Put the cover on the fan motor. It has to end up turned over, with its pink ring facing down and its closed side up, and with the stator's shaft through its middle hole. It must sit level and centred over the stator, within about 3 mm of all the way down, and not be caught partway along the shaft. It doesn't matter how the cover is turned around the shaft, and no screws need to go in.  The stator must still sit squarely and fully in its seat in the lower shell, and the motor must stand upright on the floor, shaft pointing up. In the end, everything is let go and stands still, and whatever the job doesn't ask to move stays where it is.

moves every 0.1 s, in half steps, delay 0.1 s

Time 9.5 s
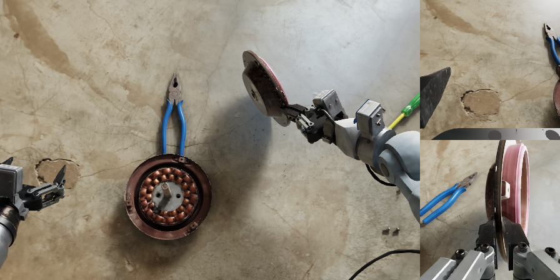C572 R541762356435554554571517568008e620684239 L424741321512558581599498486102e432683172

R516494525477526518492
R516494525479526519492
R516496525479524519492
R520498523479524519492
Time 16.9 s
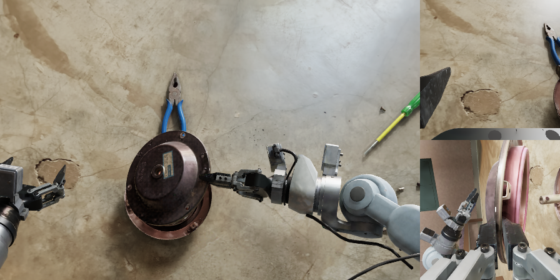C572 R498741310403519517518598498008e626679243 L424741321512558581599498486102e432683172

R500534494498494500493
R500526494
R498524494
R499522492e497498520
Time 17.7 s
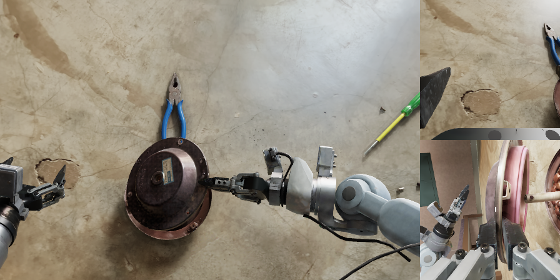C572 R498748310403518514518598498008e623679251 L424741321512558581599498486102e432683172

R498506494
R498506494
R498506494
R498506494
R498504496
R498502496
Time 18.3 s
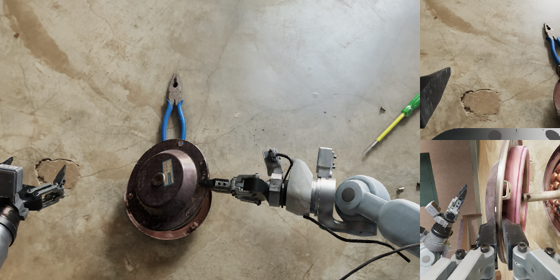C572 R498749310403518514518598498008e623679251 L424741321512558581599498486102e432683172

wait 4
R504508498
R508514501
R510522501
R508526503
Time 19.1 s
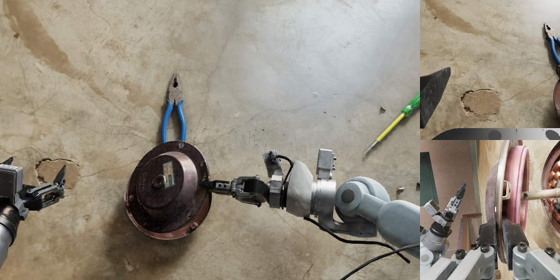C572 R498751309403518513518598497008e622679251 L424741321512558581599498486102e432683172

R504522502e493500520
R504520504e494498524
R504516506
R502516506
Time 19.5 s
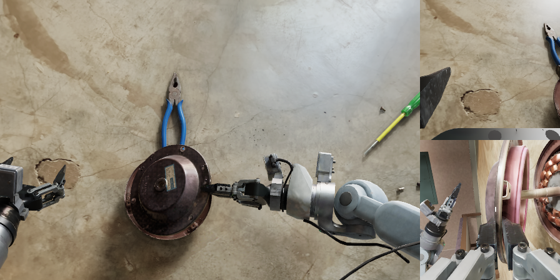C572 R499755309402518513518598497008e621680254 L424741321512558581599498486102e432683172

R500516504
R502516504
R504518502
R504518502
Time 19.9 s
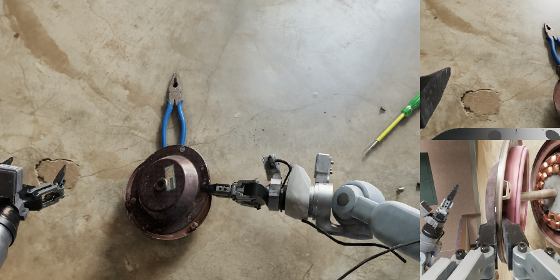C572 R498757309403518513518598497008e619681255 L424741321512558581599498486102e432683172

R504520500e493500518
R506524500e493498520
R510526499
R510530499
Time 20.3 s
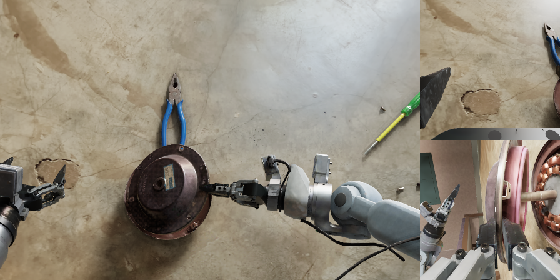C572 R498758310402515513515599498008e618681257 L424741321512558581599498486102e432683172

R512534499500500494493
R512534497501500492493
R514532497499500492493
R514530495499500492493
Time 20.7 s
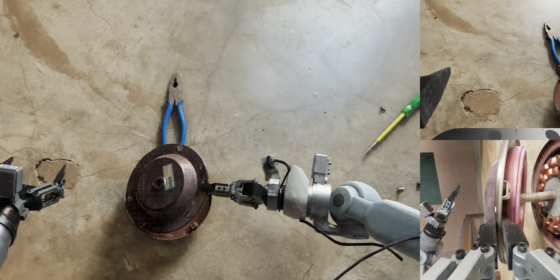C572 R498759310402514513514599498008e617682257 L424741321512558581599498486102e432683172

R512528495499500492493
R512526495499500492493
R512526495499500492493
R510520495
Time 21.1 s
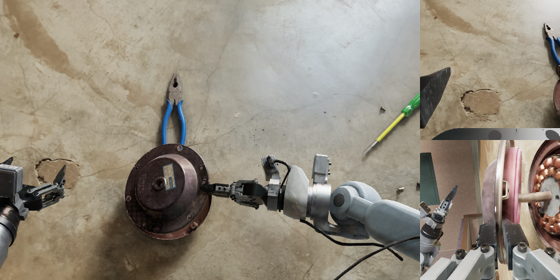C572 R498760310402516513516599498008e616682257 L424741321512558581599498486102e432683172

R508514497
R506512496
R502506498
R502506498
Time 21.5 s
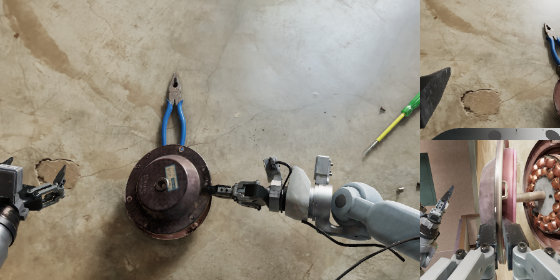C572 R499762310402518514517598498008e617682257 L424741321512558581599498486102e432683172

R502504498
R500504498
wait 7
R500502500500498502514
R500506500500498502506
R500512502
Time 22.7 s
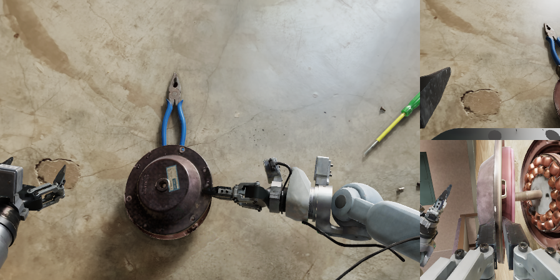C572 R499763309402518513518598498011e616682257 L424741321512558581599498486102e432683172

R500516504
R500520504
R502522506
R502524506502502498500
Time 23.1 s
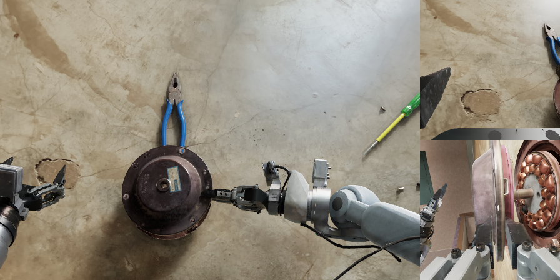C572 R499767308402518512518598497013e613684258 L424741321512558581599498486102e432683172

R503524510
R501522508500502498500
R501524508
R501522510500500498500e481504515
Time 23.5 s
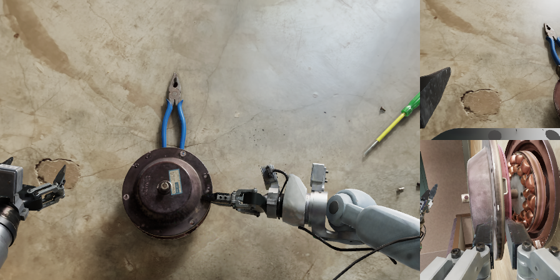C572 R499774308403520513520598497013e609686258 L424741321512558581599498486102e432683172

R501522510e483504517
R503520512502502498500
R501518512
R501510510500502500500
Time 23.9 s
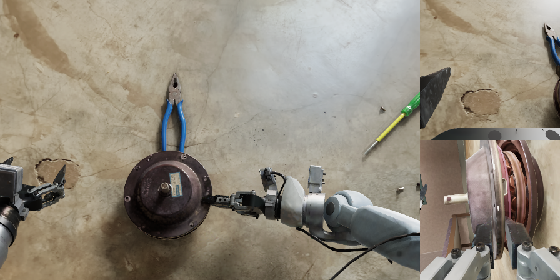C572 R499780308403523512523597497013e605688260 L424741321512558581599498486102e432683172

R501504510
R501502512500500500500
R499504510
R497502510
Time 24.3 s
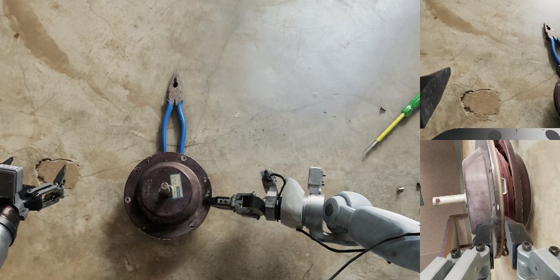C572 R500783308404524512524597497013e603689261 L424741321512558581599498486102e432683172

R499504508502502500500
R501502510
R501500508
R501498508
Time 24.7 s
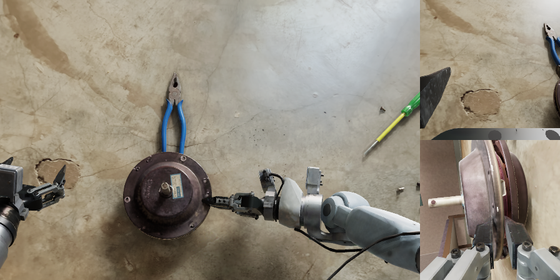C572 R499784308404525512524597497013e601689261 L424741321512558581599498486102e432683172

R501496508
R502496506
R502496506
R502496506
R502496506
R502496506
R502498504
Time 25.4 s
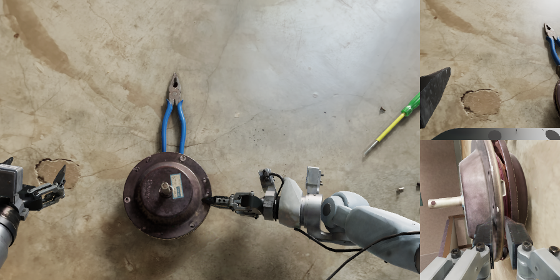C572 R499784309404524513524597497013e601689261 L424741321512558581599498486102e432683172

hold
hold
R512496499
R524494498
R538488495
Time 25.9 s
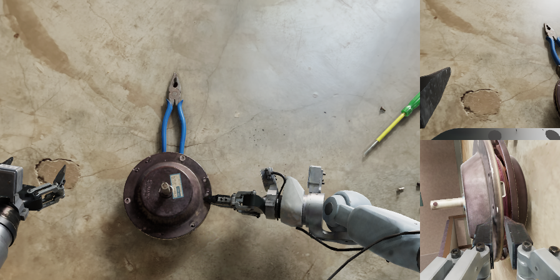C572 R501784309404524513524597498013e603689261 L424741321512558581599498486102e432683172

R545482489
R549460487
R545438487
R529416488
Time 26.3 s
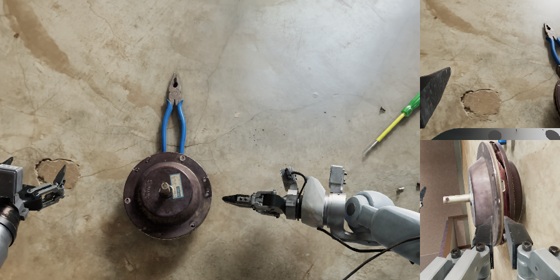C572 R512779309404525514525597497013e612684259 L424741321512558581599498486102e432683172

R513404487
R499434488
R491472489
R491498491
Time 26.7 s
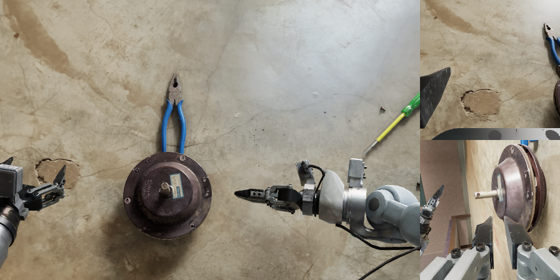C572 R516765308404524514524597498013e625675257 L424741321512558581599498486102e432683172

R496502494
R496502494
R498502496
hold
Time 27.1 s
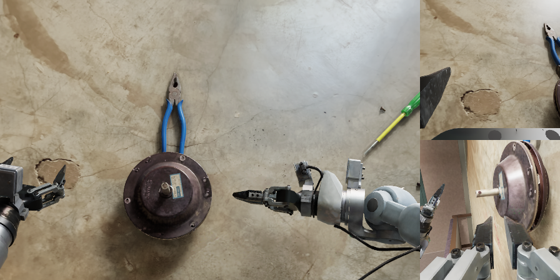C572 R515765308404524513524597498013e625675256 L424741321512558581599498486102e432683172

hold
hold
hold
hold
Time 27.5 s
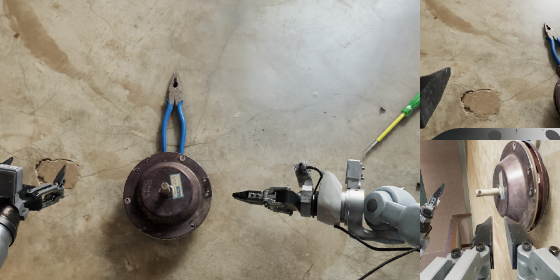C572 R515765307404524513524597497013e625675256 L424741321512558581599498486102e432683172

hold
hold
hold
hold
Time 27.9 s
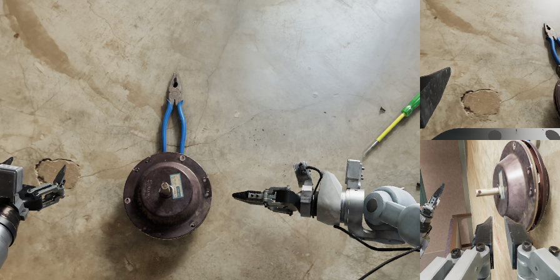C572 R515765307404524513524597497013e625675256 L424741321512558581599498486102e432683172

hold
hold
hold
hold
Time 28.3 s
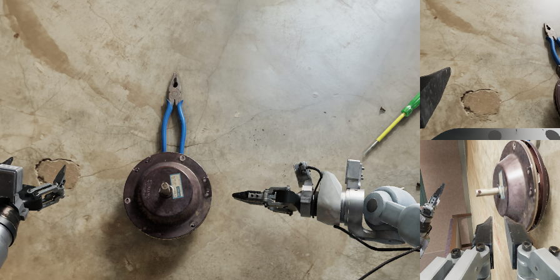C572 R515765307404524513524597497013e625675256 L424741321512558581599498486102e432683172

done
